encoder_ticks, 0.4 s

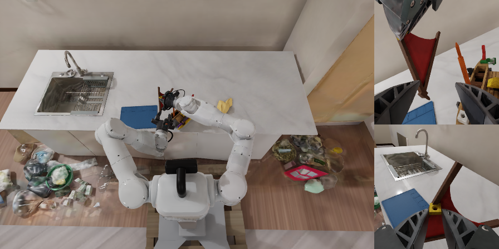R joints 1 -66 -1 -82 85 26 -9, 593 131 297, 59 66 -47, 78 -62 12, 16. L joints -26 -63 63 -119 -88 -26 74, 527 121 213, 98 -8 -18, -15 -89 -43, 49. Camera -182 -29 1351, 48 1 -88, -2 -100 -2
2060,1297,2038,1114,3019,2345,1947,16,1753,1329,2763,699,1050,1749,2894,49

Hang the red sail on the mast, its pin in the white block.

1988,1415,2025,1053,2963,2197,2034,0,1787,1383,2722,670,1049,1711,2871,50
